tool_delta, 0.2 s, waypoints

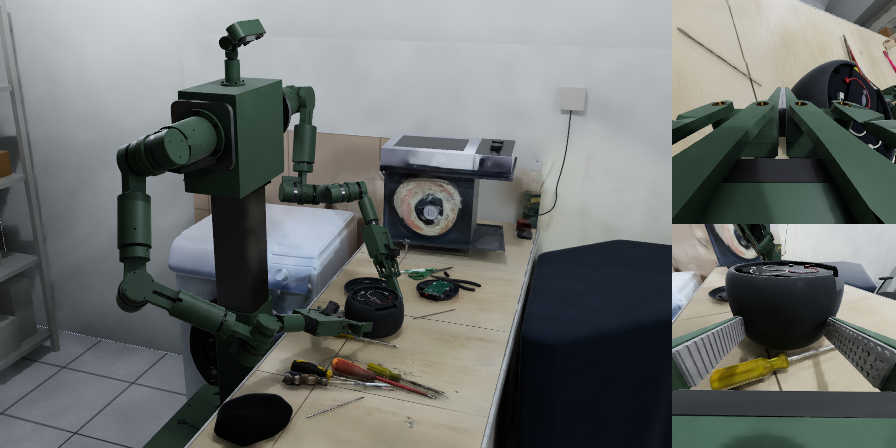R 59 870 1629, 63 34 69, 74 0 -67, 85. L 173 855 1749, 28 71 -64, -58 -41 -71, 0. Camera 920, 0 34 94, 100 0 0

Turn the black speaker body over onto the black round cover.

R504500499501501499500 L501504498499500500500
